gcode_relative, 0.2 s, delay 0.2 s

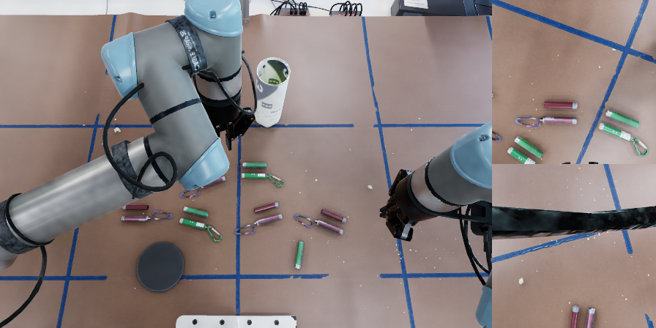R 314 -306 172, 0 0 -100, -96 27 0, 7. L 465 21 169, -20 2 -98, 33 -94 -8, 22. Camera 186 -20 795, 35 -1 -94, -2 -100 1

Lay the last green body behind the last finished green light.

T1 G91 G1 X0.0 Y0.0 Z0.0 A0.0 B0.0 C0.0 S0.2
T2 G91 G1 X-45.7 Y-33.0 Z-22.0 A-1.2 B3.0 C-6.1 S22.7
